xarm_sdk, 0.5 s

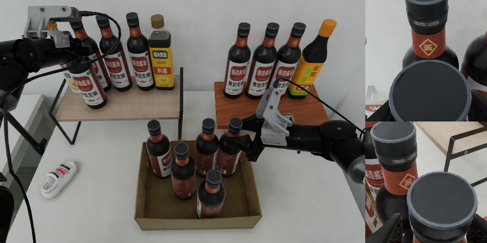R 343 -110 213, 40 79 -46, 90 -44 1, 50. L 515 306 350, 85 0 -53, -1 -100 -1, 50. Camera -1 -3 708, 61 4 -79, 2 -100 -4
right.set_servo_cartesian([343.1, -109.6, 212.9, 179.0, -62.5, 64.5])
right.set_gripper_position(450)
left.set_servo_cartesian([514.6, 305.7, 350.5, -179.1, -58.3, -1.1])
left.set_gripper_position(451)

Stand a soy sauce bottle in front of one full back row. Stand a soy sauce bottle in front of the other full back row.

right.set_servo_cartesian([342.5, -109.5, 215.1, 179.3, -62.6, 63.8])
right.set_gripper_position(461)
left.set_servo_cartesian([468.9, 309.8, 400.1, -174.4, -63.3, -4.7])
left.set_gripper_position(466)
